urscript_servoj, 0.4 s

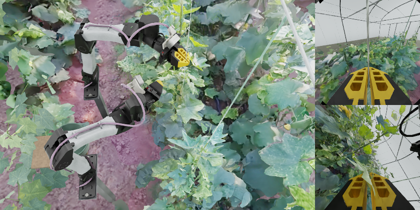R joints 29 82 61 15 -25 -68, 362 26 1062, 57 82 -10, 39 -17 90, 4. L joints -21 101 114 -14 23 0, 462 9 1225, 71 -70 -2, -70 -71 1, 3. Camera 324 -575 2046, 2 45 -89, 100 -8 -2
servoj([0.5140, 1.4272, 1.0598, 0.2641, -0.4451, -1.1840]) # right
rq_move(244) # right
servoj([-0.3736, 1.7597, 1.9847, -0.2385, 0.4083, -0.0060]) # left
rq_move(248) # left

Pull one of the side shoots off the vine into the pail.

servoj([0.5644, 1.3188, 0.9186, 0.2432, -0.3887, -1.1905]) # right
rq_move(255) # right
servoj([-0.3736, 1.7590, 1.9847, -0.2402, 0.4091, -0.0052]) # left
rq_move(255) # left
